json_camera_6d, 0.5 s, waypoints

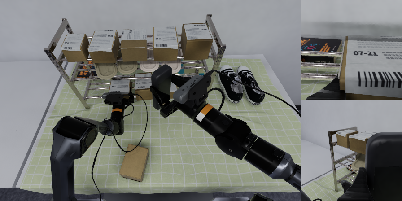R 33 -49 453, -69 -58 44, 73 -57 39, 62. L -154 -54 827, -1 -79 62, 100 -4 -3, 88. Camera 749, -3 -58 -82
{"right": {"position": [0.033, -0.049, 0.453], "rotation": [-0.030, -0.586, -0.810, 0.725, -0.570, 0.386], "gripper": 0.062}, "left": {"position": [-0.154, -0.054, 0.827], "rotation": [-0.050, -0.616, -0.786, 0.999, -0.041, -0.031], "gripper": 0.088}}

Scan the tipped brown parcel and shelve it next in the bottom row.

{"right": {"position": [0.035, -0.051, 0.456], "rotation": [-0.024, -0.587, -0.809, 0.730, -0.563, 0.387], "gripper": 0.021}, "left": {"position": [-0.152, -0.052, 0.847], "rotation": [-0.032, -0.624, -0.781, 0.999, -0.026, -0.021], "gripper": 0.071}}
